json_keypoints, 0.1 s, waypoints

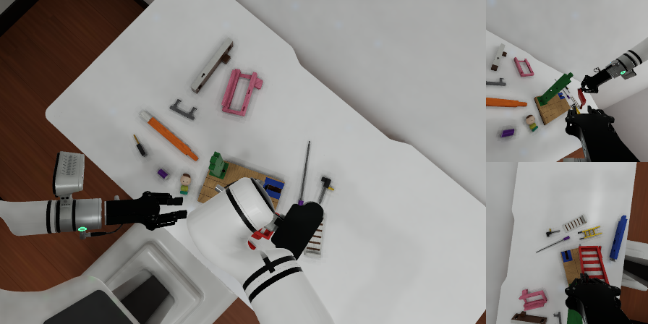R 337 -27 166, 10 -2 -100, -98 -19 -9, 6. L 223 75 186, 67 -62 -40, -24 -69 68, 36. Camera 319 -14 843, 9 9 -99, 68 -73 0
{"right": {"points": [325.0, -23.9, 285.0, 349.3, -24.1, 166.8, 324.1, -29.0, 164.4]}, "left": {"points": [142.4, 149.5, 234.7, 216.2, 55.3, 205.4, 229.3, 93.8, 167.4]}}

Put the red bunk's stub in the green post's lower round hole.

{"right": {"points": [320.9, -16.3, 291.3, 339.6, -18.1, 172.3, 319.8, -20.3, 170.9]}, "left": {"points": [134.3, 144.3, 231.4, 210.9, 51.2, 206.1, 221.1, 87.0, 165.4]}}
